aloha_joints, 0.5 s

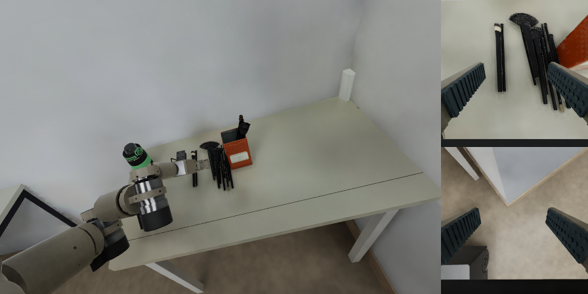R joints 117 -88 68 83 -11 -59 -154, 449 -433 -202, 41 -2 -91, -1 -100 2, 76. L joints 17 71 -32 -112 -8 115 -84, 578 444 87, 56 30 -77, 51 -86 3, 74. Base. Head 32 50. Camera 297 22 624, 51 49 -70, 47 -84 -25
[0.301, 1.242, -0.567, -1.955, -0.141, 2.008, -1.463, 0.98, 2.048, -1.541, 1.185, 1.443, -0.187, -1.035, -2.684, 1.00, 0.000, 0.000, 0.000, 0.559, 0.871]

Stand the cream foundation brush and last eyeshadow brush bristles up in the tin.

[0.249, 1.283, -0.661, -1.858, -0.268, 2.084, -1.462, 1.00, 2.048, -1.541, 1.185, 1.443, -0.187, -1.035, -2.684, 1.00, 0.000, 0.000, -0.001, 0.557, 0.870]
